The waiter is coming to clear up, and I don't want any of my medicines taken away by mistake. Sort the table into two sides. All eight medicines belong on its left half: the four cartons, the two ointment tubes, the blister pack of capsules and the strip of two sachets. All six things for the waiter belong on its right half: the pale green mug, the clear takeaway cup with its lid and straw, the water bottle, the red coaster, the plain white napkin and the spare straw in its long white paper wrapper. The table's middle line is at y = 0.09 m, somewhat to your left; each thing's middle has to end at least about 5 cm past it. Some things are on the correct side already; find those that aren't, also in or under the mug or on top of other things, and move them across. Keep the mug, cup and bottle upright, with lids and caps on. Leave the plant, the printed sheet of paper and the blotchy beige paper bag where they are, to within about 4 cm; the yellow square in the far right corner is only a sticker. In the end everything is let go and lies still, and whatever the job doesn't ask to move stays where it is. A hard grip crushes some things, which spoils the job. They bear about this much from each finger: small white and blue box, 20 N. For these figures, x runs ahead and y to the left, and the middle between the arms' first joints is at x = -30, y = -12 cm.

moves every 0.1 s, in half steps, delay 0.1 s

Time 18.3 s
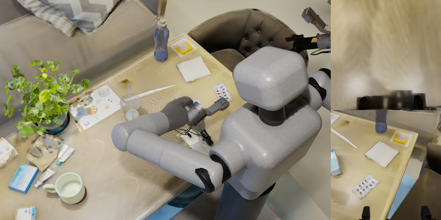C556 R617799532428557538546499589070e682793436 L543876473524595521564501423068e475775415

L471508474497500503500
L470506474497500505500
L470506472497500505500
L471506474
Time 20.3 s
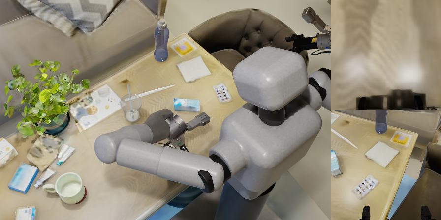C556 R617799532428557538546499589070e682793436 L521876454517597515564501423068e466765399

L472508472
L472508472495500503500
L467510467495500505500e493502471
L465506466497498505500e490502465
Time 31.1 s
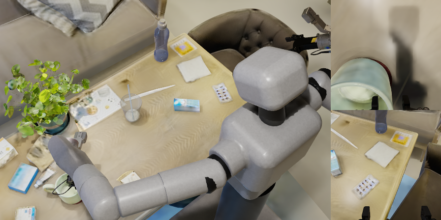C556 R617799532428557538546499589070e682793436 L425861411501600500600499498034e465759355

hold
hold
hold
L500500502500500502465
L500500500500500502465
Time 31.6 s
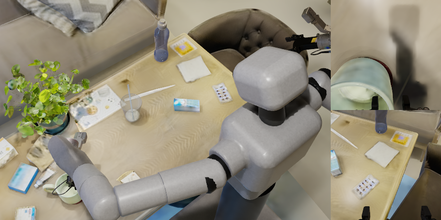C556 R617799532428557538546499589070e682793436 L424861410501600500600499498028e465758355

L502500500500502500478
L500500500500502500495
L500500500500500500495
L500498500500500500495
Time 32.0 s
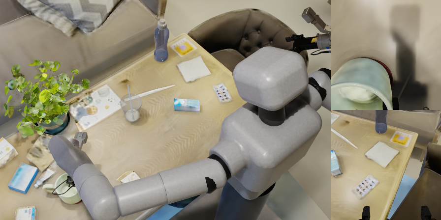C556 R617799532428557538546499589070e682793436 L425861411500600499600500497005e465758355

L502476500
L502456500
L502432507
L506420508500500498495
L511430513
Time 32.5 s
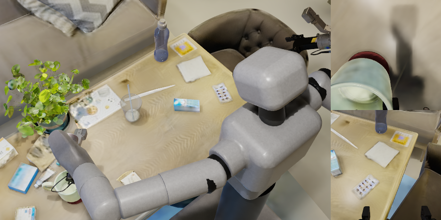C556 R617799532428557538546499589070e682793436 L426852410502600498600498497005e466756352

L511444515
L508472508
L501490504
hold
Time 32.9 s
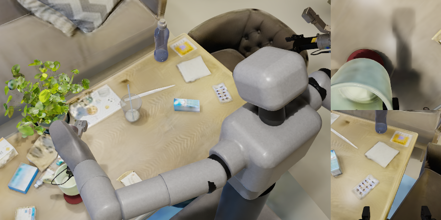C556 R617799532428557538546499589070e682793436 L428843412502600499600498497005e466754351

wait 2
L507500512500508502495e499500504
L531504541495526505495e491496527
L568514583490552506495e481496559
L611526617486578505495e477500591
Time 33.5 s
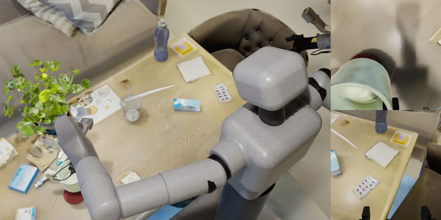C556 R617799532428557538546499589070e682793436 L431844417499600496599501486005e465753355

L659540631487596501495e477508614
L704550630488606497495e486520628
L737554614491608494495e497534635
L760550591497608489495e510546632
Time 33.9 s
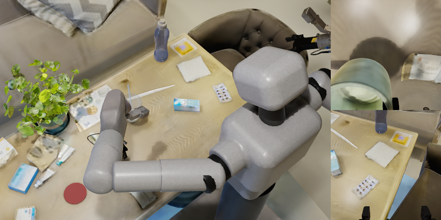C556 R617799532428557538546499589070e682793436 L463851442491599491568500427005e462755376

L760538558502600484495e519552618
L736524529504586483495e524552599
L690512509504566484495e526544575
L620504499503540488495e519530546
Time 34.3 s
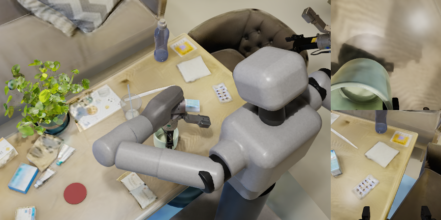C556 R617799532428557538546499589070e682793436 L509857453496600498510498400005e465764397

L552500497501516494495e508514518
L513500499
L504500499
L504500499
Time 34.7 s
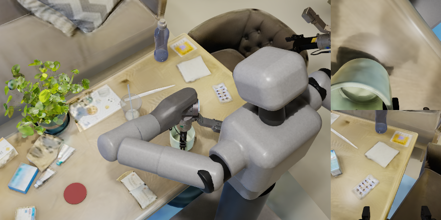C556 R617799532428557538546499589070e682793436 L520857453499600499498499400005e467767402

L504500499
L504502499
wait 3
L500504500
L500506500
L500510500e503482511
L500510500e505478514
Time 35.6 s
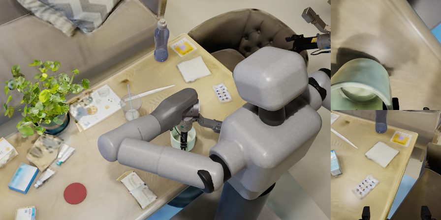C556 R617799532428557538546499589070e682793436 L521858453500600499498499400005e467767403

L494508500
L495508503
L498510501
L498508500e504486509
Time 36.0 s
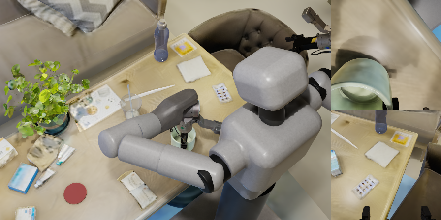C556 R617799532428557538546499589070e682793436 L521860453500600499498499400005e468765404

L499508498e503484511
L494506500
L495508503
L498510501498500500495
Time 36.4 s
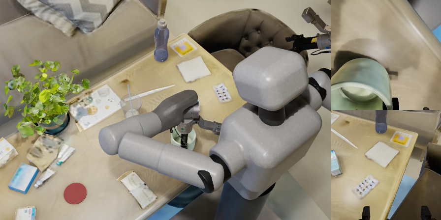C556 R617799532428557538546499589070e682793436 L521861453500600499497499400005e468764406

L500510500
L500512498
L499508498
L499506496
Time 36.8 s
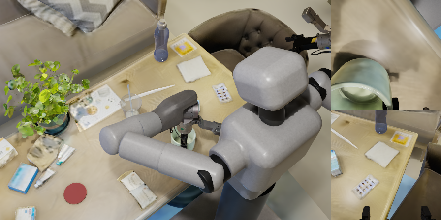C556 R617799532428557538546499589070e682793436 L521862454500600499497499400005e468764406

L500500500
hold
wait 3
L499502498500500500540
L499502498500500500540
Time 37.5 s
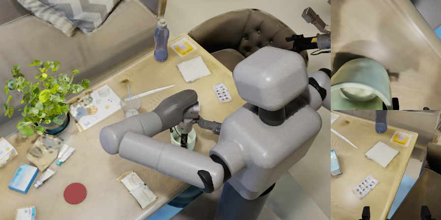C556 R617799532428557538546499589070e682793436 L521862454500600499497499400008e469764406

L500502498500500500540
L500500500500500500538
L500500500500500500525
L500500500500500500513
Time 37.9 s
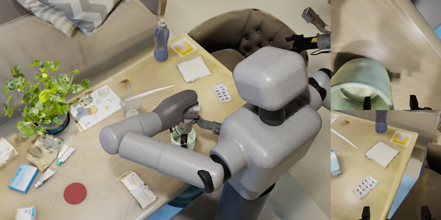C556 R617799532428557538546499589070e682793436 L521862454500600499497499400061e469764406

hold
hold
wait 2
L501466504
L504434509498502501500
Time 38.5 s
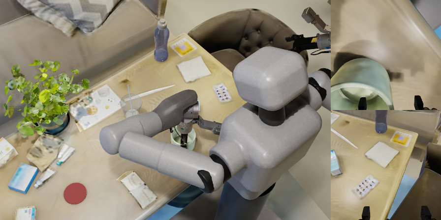C556 R617799532428557538546499589070e682793436 L521862454500600498497498400069e469763407

L504410542
L504408567
L502406583e529420540
L502408583e537414540
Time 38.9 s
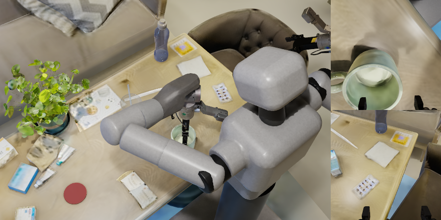C556 R617799532428557538546499589070e682793436 L522846461500600496496496400069e471754410

L494408587505500503500
L498410582
L502420573e542438529
L503432563e545436526
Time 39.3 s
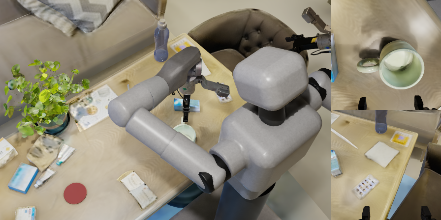C556 R617799532428557538546499589070e682793436 L523829476501600497496497400069e477742417

L495460538
L494484515
hold
hold
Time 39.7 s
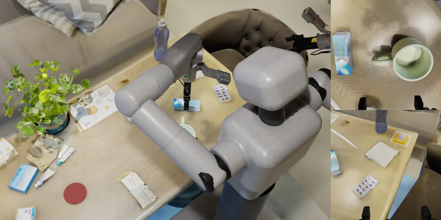C556 R617799532428557538546499589070e682793436 L523822482500600498497498400069e482735420

hold
L500504506e503504505
L505520522500498492500e503518513
L508542543500496484500e502540523
L508564560500492477500e504560532
L511580569501490471500e510576535
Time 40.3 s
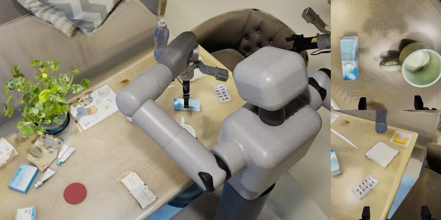C556 R617799532428557538546499589070e682793436 L524827489507600499498499400069e483740423

L508594572504488470500e512586536
L505602569504486470500e516592533
L505606561503486472500e522592528
L501600552504486476500e523586522
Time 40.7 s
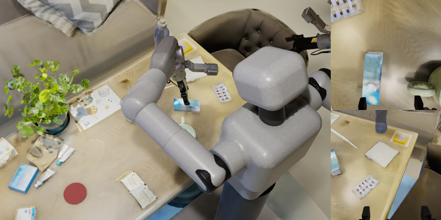C556 R617799532428557538546499589070e682793436 L525844503528596504505502400069e486755429

L500590539505488481500e521574516
L499570527504490484500e518558509
L501544513502492490500e512536503
L501520504e504516501
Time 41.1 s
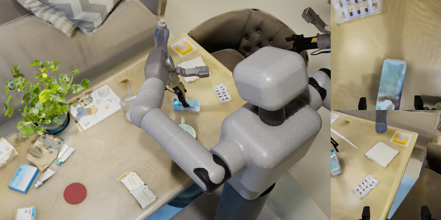C556 R617799532428557538546499589070e682793436 L525859511539591510513505401069e490768432

L502506499
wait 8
L500504500
L500508500
L500510500
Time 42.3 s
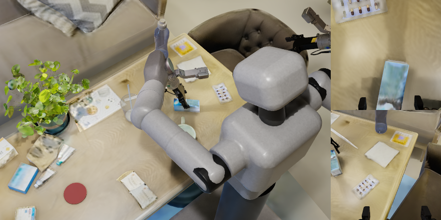C556 R617799532428557538546499589070e682793436 L526861511540591510515505401069e490770432

L500510502
L501510502
L500510500
L500510500
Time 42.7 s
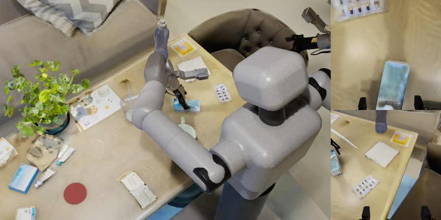C556 R617799532428557538546499589070e682793436 L526863511541591510515505401069e491771433

L500510502
L500510502
L500510500
L500510500
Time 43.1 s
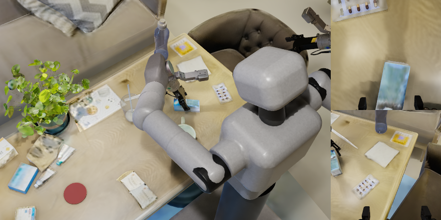C556 R617799532428557538546499589070e682793436 L526865511541591510515505401069e491772433

L500508502
L500508502
L500508502
L500510500
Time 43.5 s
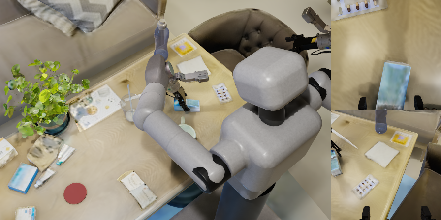C556 R617799532428557538546499589070e682793436 L526866511541591510515505401069e492773433

L500510500
L500510502
L500510502
L500510502
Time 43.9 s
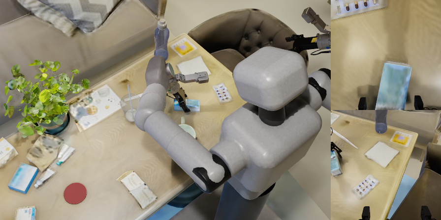C556 R617799532428557538546499589070e682793436 L526868511541591511515505401069e492774433

L500510500
L500510500e504516499
L500510500e504518499
L503504503
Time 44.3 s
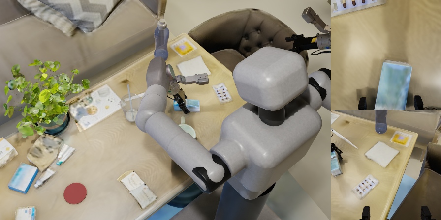C556 R617799532428557538546499589070e682793436 L526870511540591510514505401069e493776433

hold
hold
hold
hold
